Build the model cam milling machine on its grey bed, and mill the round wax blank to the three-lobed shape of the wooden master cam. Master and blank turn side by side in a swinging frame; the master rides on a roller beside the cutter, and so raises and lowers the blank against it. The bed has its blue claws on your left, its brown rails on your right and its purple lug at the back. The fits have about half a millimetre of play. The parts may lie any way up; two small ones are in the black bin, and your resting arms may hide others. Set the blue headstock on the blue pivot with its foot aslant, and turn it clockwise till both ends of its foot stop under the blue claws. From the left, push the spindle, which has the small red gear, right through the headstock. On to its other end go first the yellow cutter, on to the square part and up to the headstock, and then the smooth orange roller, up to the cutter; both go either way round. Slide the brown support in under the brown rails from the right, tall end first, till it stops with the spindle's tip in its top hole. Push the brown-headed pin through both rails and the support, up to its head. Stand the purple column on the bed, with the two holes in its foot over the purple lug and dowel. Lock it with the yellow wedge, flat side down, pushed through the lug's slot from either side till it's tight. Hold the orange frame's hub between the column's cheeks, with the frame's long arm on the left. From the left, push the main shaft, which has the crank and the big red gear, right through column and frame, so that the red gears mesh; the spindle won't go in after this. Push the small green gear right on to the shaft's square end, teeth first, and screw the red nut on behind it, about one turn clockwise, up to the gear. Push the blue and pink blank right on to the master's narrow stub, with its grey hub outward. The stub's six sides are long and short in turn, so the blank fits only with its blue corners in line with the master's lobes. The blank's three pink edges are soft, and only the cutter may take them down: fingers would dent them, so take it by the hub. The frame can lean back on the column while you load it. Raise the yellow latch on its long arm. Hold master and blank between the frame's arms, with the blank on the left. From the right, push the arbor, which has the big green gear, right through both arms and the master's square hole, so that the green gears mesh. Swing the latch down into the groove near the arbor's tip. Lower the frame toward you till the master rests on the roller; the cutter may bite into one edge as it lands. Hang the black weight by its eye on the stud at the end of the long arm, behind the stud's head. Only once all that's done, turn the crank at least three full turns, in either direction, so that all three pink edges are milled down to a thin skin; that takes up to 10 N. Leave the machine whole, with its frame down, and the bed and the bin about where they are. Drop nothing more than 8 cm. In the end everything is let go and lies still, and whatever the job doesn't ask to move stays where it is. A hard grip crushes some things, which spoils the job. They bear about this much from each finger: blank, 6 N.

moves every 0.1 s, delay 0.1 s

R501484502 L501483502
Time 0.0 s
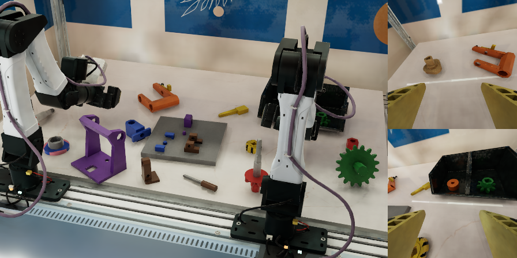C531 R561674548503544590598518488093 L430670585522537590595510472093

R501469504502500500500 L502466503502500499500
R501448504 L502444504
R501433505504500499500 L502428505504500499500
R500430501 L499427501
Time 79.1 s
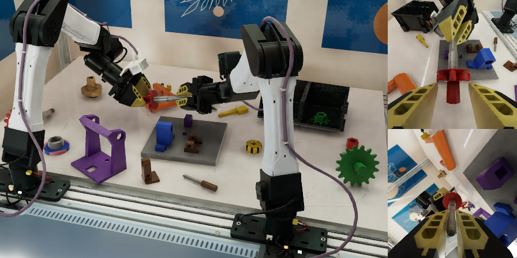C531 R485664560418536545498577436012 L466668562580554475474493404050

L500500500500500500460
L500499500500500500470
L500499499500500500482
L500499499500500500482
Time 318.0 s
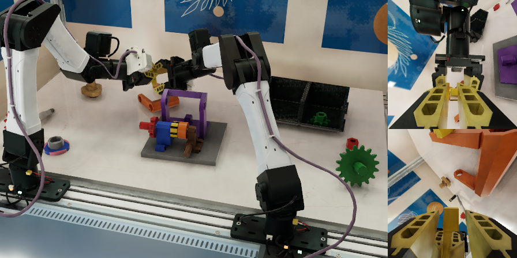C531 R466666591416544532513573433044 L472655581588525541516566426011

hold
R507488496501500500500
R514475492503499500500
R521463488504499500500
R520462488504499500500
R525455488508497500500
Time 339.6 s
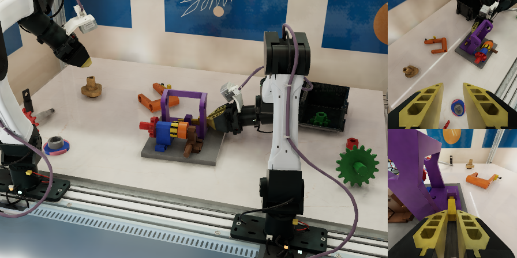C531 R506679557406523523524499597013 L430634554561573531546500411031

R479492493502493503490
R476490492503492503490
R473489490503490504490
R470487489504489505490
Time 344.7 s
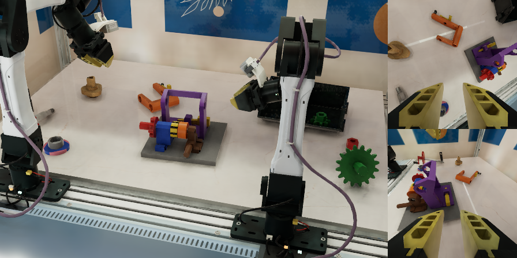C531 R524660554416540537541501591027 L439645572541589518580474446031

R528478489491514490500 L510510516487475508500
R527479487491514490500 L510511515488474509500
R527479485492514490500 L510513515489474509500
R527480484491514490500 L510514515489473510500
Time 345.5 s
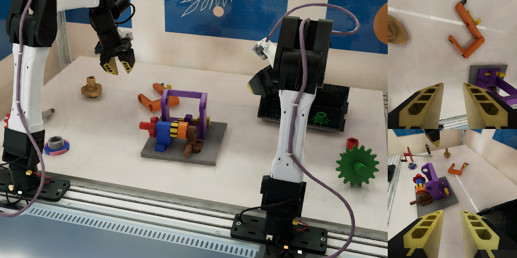C531 R535646544433556549560502580027 L450657584520597513598481491031

R524483475491515491500 L512520510495472512500
R524483475491515491500 L512520510496472512500
R523484473492515491500 L511522509497472513500
R522485472492515491500 L511522508498472513500
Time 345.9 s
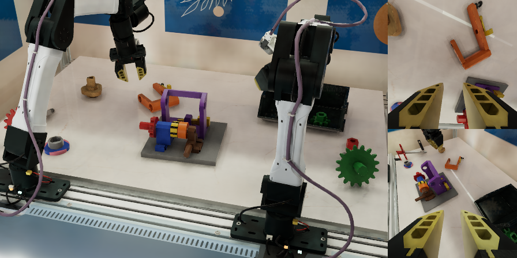C531 R539641537443563552569503572027 L456665588509599512598489515031

R521487472492514491500 L509522506500473513500
R519490474492513492500 L506520504501476512500
R517493478493511493500 L503517502501479511500
R515495485494509494500 L499509502501484509500
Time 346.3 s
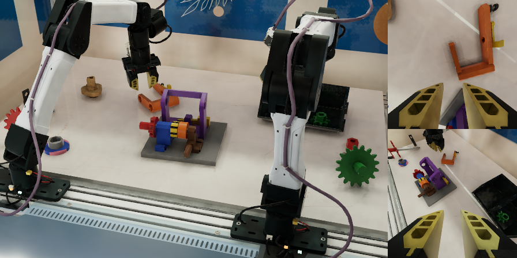C531 R542637530451568555575502566027 L461672590499599513594496533031

R514495487495508495500 L498506502502485508500
R513495488496508495500 L498504502502486508500
R513494488497508495500 L499505501502487508500
R512493489498507495500 L499506500502489508500
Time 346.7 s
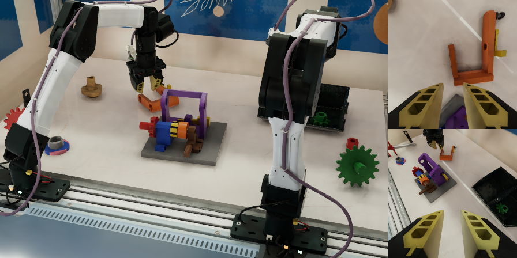C531 R544637526455571554578502562027 L463675592495599515589498545031

R512496491497506496500 L497506498501491508500
R512498491497506496500 L494502501502492506500
R511499490497507496500 L493500504503493505500
R511499489498507496500 L492499506503493505500
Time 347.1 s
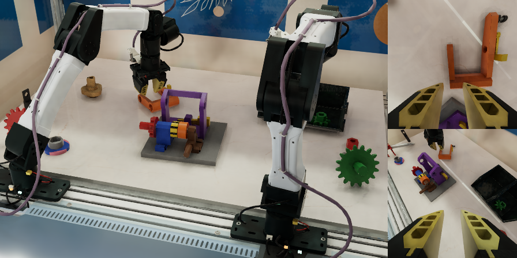C531 R544636524457572555580502560027 L465677593492598516586499551031

R510500491498506497500 L493500505503495505500
R510504493496505497500 L494500504502496504500
R509506495495504498500 L495500503502497504500
R509506495496504498500 L495500503502498504500
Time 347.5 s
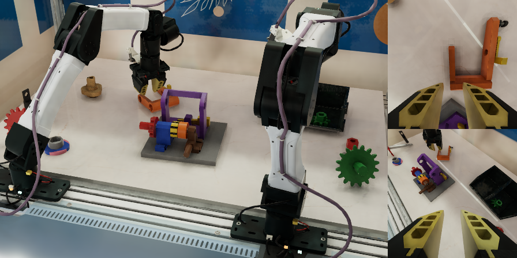C531 R545634523459571557581500558027 L464676593490598517584499554031

R508506496496504498500 L495500503502498504500
R509505496496504498500 L495500503502498504500
R507505497497503498500 L496500503501498503500
R505503498498502499500 L497500502
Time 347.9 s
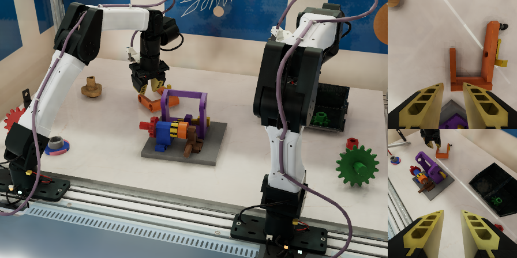C531 R546635522461573557583500556027 L463676594488598519584499555031

R502502499 L498500500
L498500498
L498499497
L498500497
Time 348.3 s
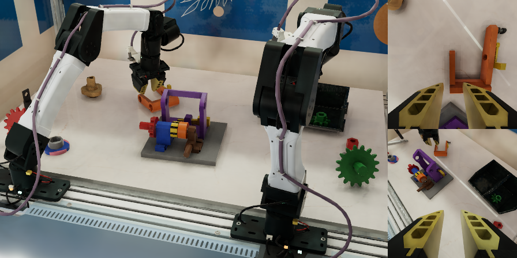C531 R547635522463574556583500555027 L463676595487597520583499556031

L498500497
L499500498
hold
hold
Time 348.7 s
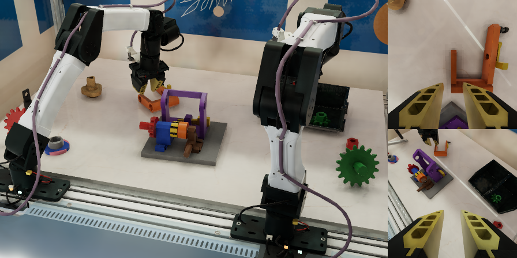C531 R547635522463574556583500555027 L463676594487597519583501556031

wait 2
L501503501
L500507501
L500510502
L501513503
L501516503
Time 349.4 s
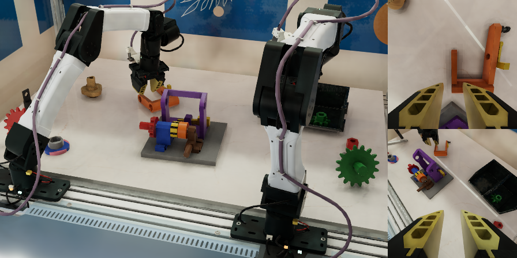C531 R547636522463574556583500555027 L462677594486597518583501556031

L501518504
L501515503
L501512503
L501510503
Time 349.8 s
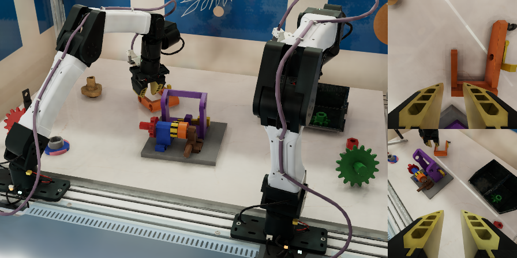C531 R547636522463574556583500555027 L463679594486597518583502556031

L501510503
L500510503
L500509502
L500507502
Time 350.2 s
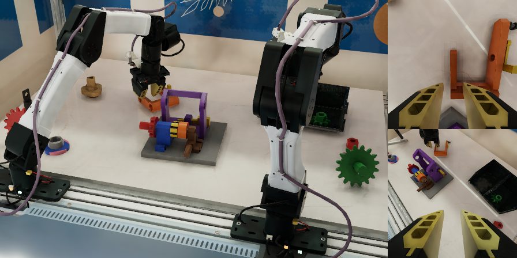C531 R547636522463574556583500555027 L463681594486597518583501556031

L500506502
L500506502
L500506502
L499508502
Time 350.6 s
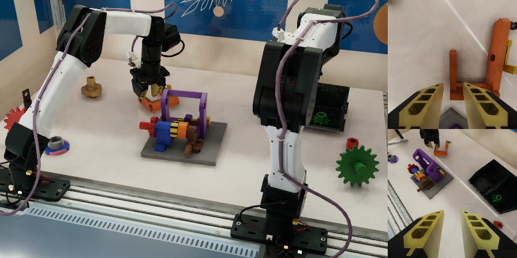C531 R547636522463574556583500555027 L463681595486597518583501556031

L499509502
L499509503
L499509504
L498509503
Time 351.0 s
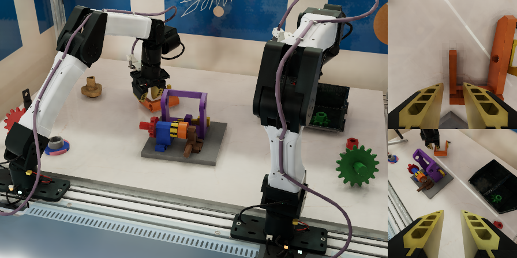C531 R547636522463574556583500555027 L463684595486597519583501556031

L498509503
L499508503
L500507503
L499506502
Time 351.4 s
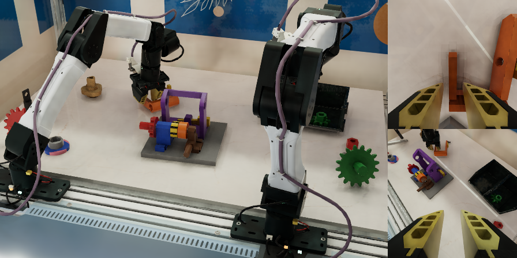C531 R547636522463574556583500555027 L462686596486597519583501556031

L499505501
L499503501
L499502501
L499502501
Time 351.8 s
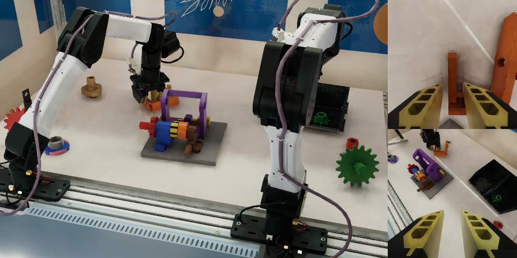C531 R547636522463574556583500555027 L462687596486597519583501556031

L499502501
L499502501
hold
hold
hold
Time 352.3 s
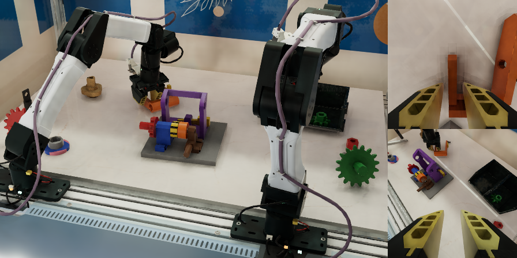C531 R547636522463574556583500555027 L462687596486597519583501555031

hold
hold
L501499500500500500469
L501497501501499499469
L500497501501499499489
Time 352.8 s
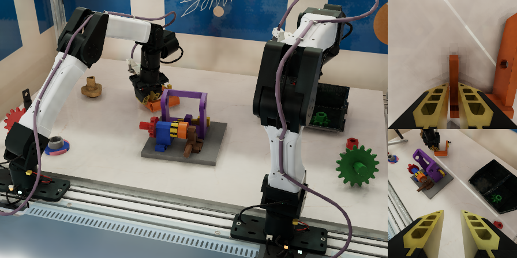C531 R547636522462574556583500555027 L462687596486597519583501555012

L500497501501499499490
L501478501502499498490
L501460502503499498490
L501463501502500499490
L500467500500500500490
L499475499
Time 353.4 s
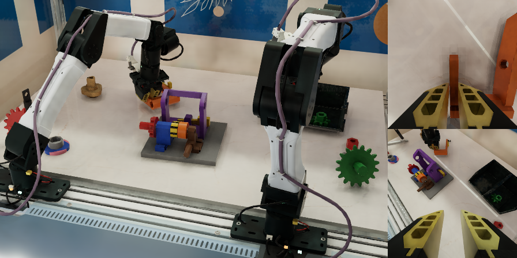C531 R547636522462574556583501555027 L462684597486597519583501555012

L499480498
L499485498
L500485500
L500486501
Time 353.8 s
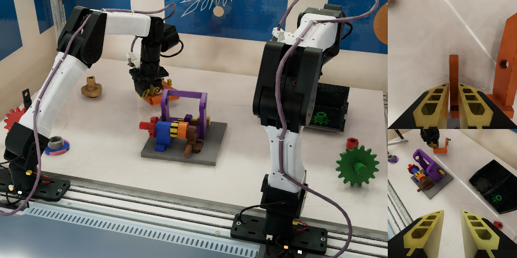C531 R547636522462574556583500555027 L462682596486597518583502555012

L501486501
L501488501
L500491500
L500493500
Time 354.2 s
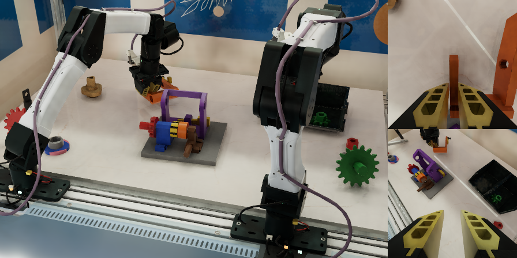C531 R547636522462574556583500555027 L462680596486597518583502555012

L500495500
L500495501
L501496501
L501496501
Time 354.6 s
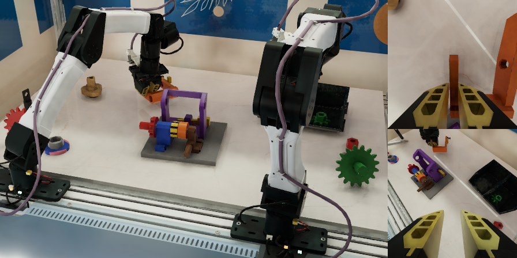C531 R547636522462574556583500555027 L462680596485597518583502555012

L501496501
L501496501
L501496501
L501496501
L501496501
L501496501
L501497501
L501497501
L501497501
L501497501
L501497501
L501497501
L500497501
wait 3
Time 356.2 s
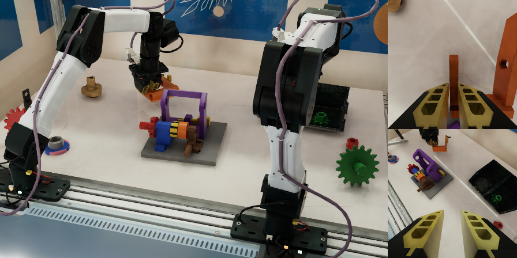C531 R547636522462574556583500555027 L462678596486597518583501555012

hold
hold
R500500500500500500516 L507501503500503496490
R500500500500500500516 L515501504500507493490
R501500500500500500508 L519500505500511491490
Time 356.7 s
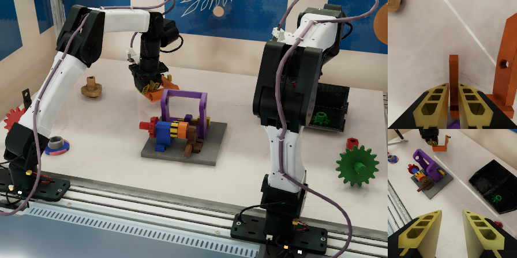C531 R547636522462574556583500555043 L463678596488598518584501554012

L520498506500514490490
L521496505499518490490
L522494505499520489490
L524492505500523488490
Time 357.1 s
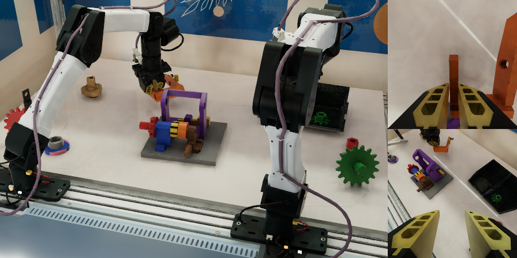C531 R547636522463574556583500555043 L467678596498599517591495542012

L527490505501524487490
R498497511503498500500 L528489505502526486490
R497493522506495501500 L529486505503526486490
R496490528508494501500 L529484506504527485490
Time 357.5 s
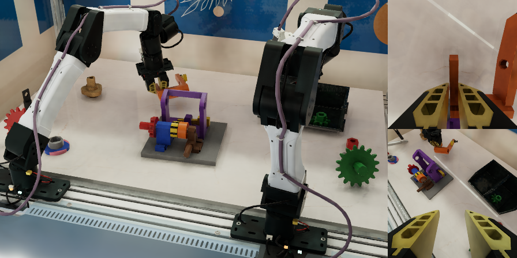C531 R547636523462573556583501555043 L472678596509599515596488524012

R495485530510493500500 L529482507505527485490
R493482530512492499500 L529481506506527485490
R493482531512492500500 L529481505506527484490
R492486533512492500500 L529482504507527484490
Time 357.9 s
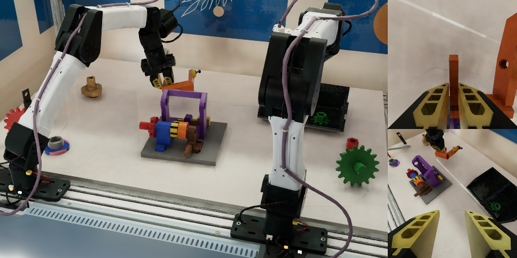C531 R547635531457569558580499560043 L479674597524596513597476498012

R492487534512491500500 L528481504507526484490
R490487535513491500500 L528479505509526484490
R490485535514491500500 L529477505510526483490
R489486535514490500500 L529478504510526483490
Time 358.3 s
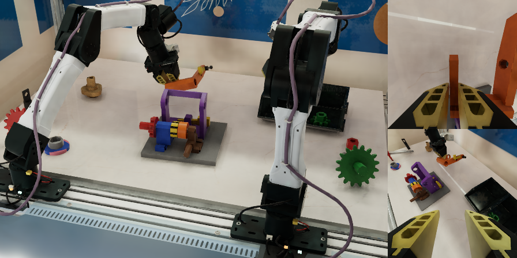C531 R545636539452564560577498564043 L483671597535593511592468478012

R489486534514490500500 L528477503511526483490
R488487534514490500500 L528477504512526482490
R486487533513490500500 L527478504512526482490
R485487532513490500500 L525481502512526482490
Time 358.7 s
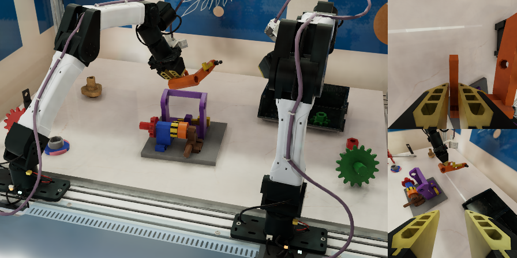C531 R543636548446558561572494569043 L488667596547588508581461456012

R485488532514490500500 L524485500512526482490
R485489530514490500500 L524490498511525482490
R485490530513490501500 L523494496511525483490
R484490530513490501500 L521496495511525483490
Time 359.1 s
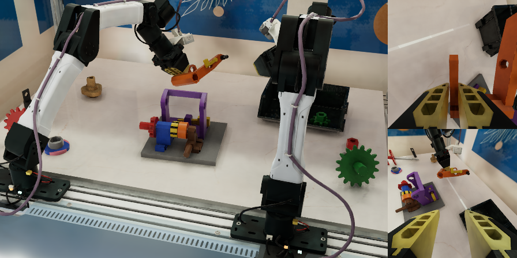C531 R539637556440552561566489575043 L493663596559580505563458434012

R483490529514490501500 L521496496512525483490
R482491528514490500500 L520495497513524482490
R481491527514490500500 L520495497514524481490
R481491527513490501500 L519497496514523481490
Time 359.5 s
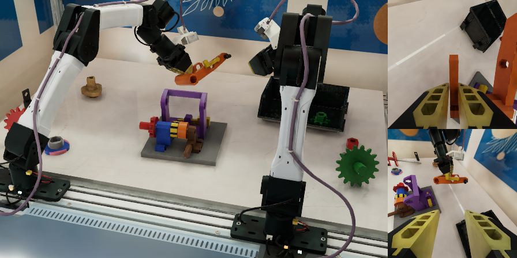C531 R536638562434546560561485578043 L496662596567574501546460420012

R481492526513490501500 L518495495515523481490
R480494525513490501500 L518492495516523480490
R480495523513490501500 L517490495516523480490
R479495522512490501500 L516488494517522480490
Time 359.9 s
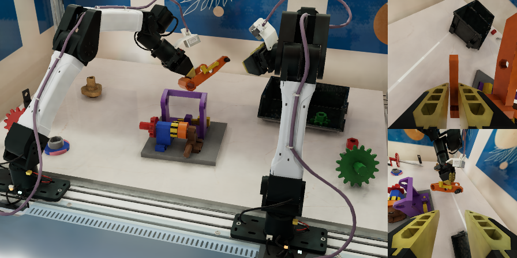C531 R532639569429540558555481581043 L499663595575566497525467409012

R479495522512490501500 L515489494517522480490
R478496521513490501500 L513492492516522480490
R478497520513490501500 L512489492517522479490
R477498519512490501500 L511490491517521479490
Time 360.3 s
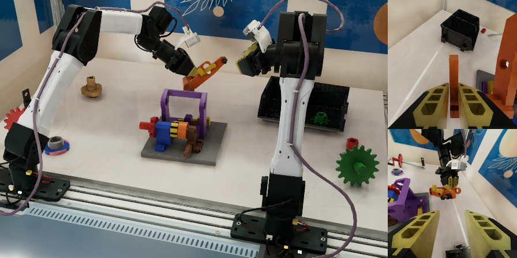C531 R527642574423533554548475584043 L502661594583555492503482402012

R477498518512490501500 L509493489517521480490
R476499517512490502500 L508491489517520480490
R475500517512490502500 L508489489518520479490
R476502516511490502500 L506490489517519480490
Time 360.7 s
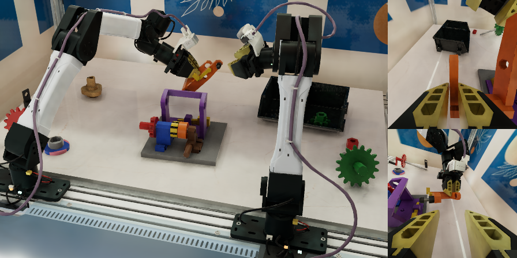C531 R521645578417527549541470586043 L503660592588545487486499401012

R477501514510491502500 L505490489515517482490
R480498511508493501500 L504491490512514484490
R482497509508493501500 L503492489510513485490
R484497509508494501500 L502493489508512487490
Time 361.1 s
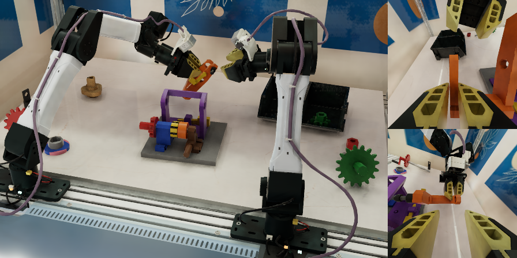C531 R517647580414523545536466587043 L504659591591538483476514404012

R485499508507494501500 L501492490508512487490
R487499507505496500500 L501493491505510489490
R487499506504497500500 L500493491506510489490
R486497506503497501500 L500494491507510489490
